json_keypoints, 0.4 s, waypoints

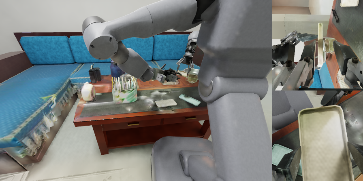R 318 76 227, -54 31 -79, 34 93 14, 73. L 250 113 230, 44 -87 -22, -12 19 -97, 28. Camera -485 389 550, 85 5 -53, 6 -100 0
{"right": {"points": [382.7, 39.5, 320.9, 302.8, 32.9, 220.2, 334.1, 120.0, 232.9]}, "left": {"points": [197.6, 217.9, 257.4, 247.0, 117.9, 207.1, 252.8, 108.8, 253.9]}}

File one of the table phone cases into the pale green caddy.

{"right": {"points": [382.7, 39.1, 319.4, 305.0, 38.8, 219.7, 331.7, 113.0, 230.5]}, "left": {"points": [203.3, 205.8, 255.9, 253.1, 105.2, 207.4, 258.6, 96.8, 253.3]}}
